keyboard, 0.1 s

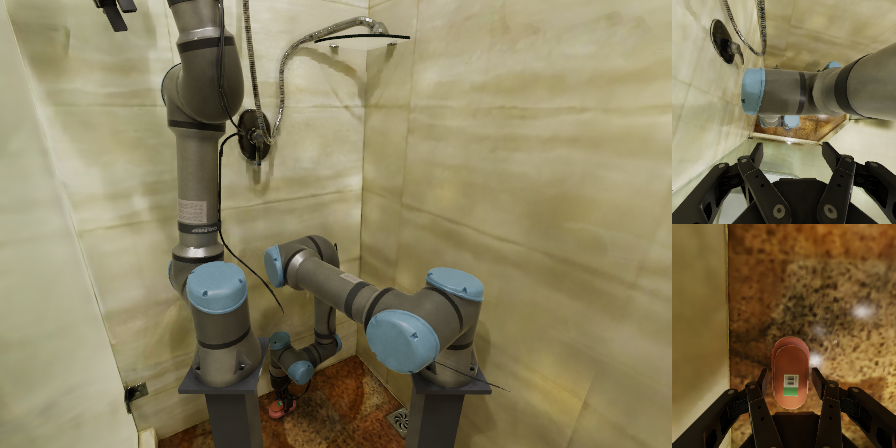R -200 1071 873, 0 100 0, 59 0 -81, 66. L -354 -133 604, 28 96 7, 66 -15 -74, 87. Camera 1112, 0 35 94, 100 -1 0

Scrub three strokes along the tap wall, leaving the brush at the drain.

R> f2
